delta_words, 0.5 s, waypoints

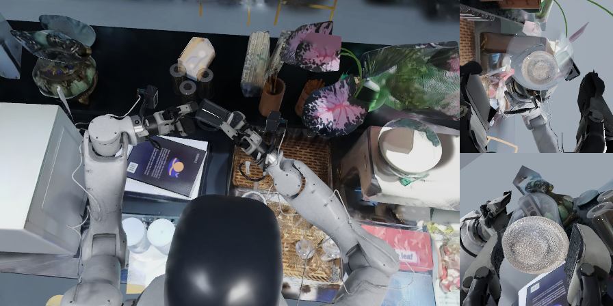R 11 905 529, -74 -37 56, 29 57 77, 61. L -84 899 541, 91 17 39, 16 -99 4, 84. Camera 1276, 2 90 43, 100 -2 0

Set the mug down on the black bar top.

R right 0 close 41 L right 40 down 3 away 14 tipnear 1 tipright 1 open 1
